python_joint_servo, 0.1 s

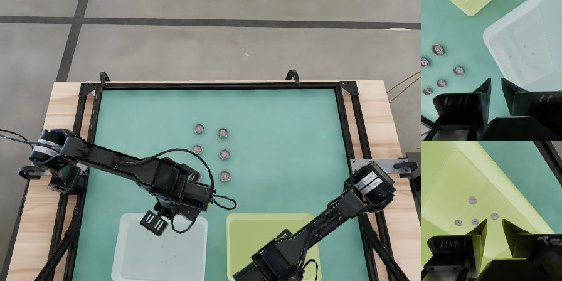R joints 35 124 97 -64 1 -97, -232 -129 38, 3 -2 -100, -68 73 -4, 28. L joints -14 108 93 -76 1 17, -91 125 130, -1 1 -100, -85 53 1, 18. Camera -300 12 1017, 41 1 -91, 0 -100 -1
right.servo_j([0.611, 2.162, 1.689, -1.126, 0.014, -1.699])
right.gripper.move(0.028)
left.servo_j([-0.252, 1.888, 1.626, -1.320, 0.018, 0.303])
left.gripper.move(0.018)

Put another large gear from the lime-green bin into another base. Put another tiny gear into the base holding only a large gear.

left.servo_j([-0.400, 1.859, 1.399, -1.134, 0.018, 0.155])
